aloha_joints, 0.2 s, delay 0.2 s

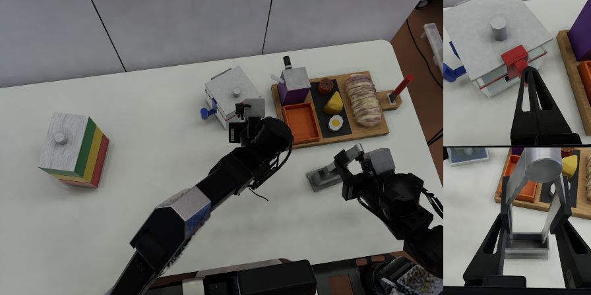R joints 26 64 -32 -5 -11 8, 262 -241 166, 86 19 -48, 21 -98 -1, 46. L joints -53 133 -107 10 40 -26, 423 -56 116, 86 -11 -49, -12 -99 1, 0. Camera 71 65 922, 32 -5 -95, -15 -99 0
[-0.934, 2.330, -1.872, 0.173, 0.705, -0.445, 0.00, 0.454, 1.118, -0.551, -0.082, -0.193, 0.138, 0.47]

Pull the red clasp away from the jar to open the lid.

[-0.956, 2.322, -1.815, 0.147, 0.716, -0.460, 0.00, 0.454, 1.118, -0.551, -0.082, -0.193, 0.138, 0.44]
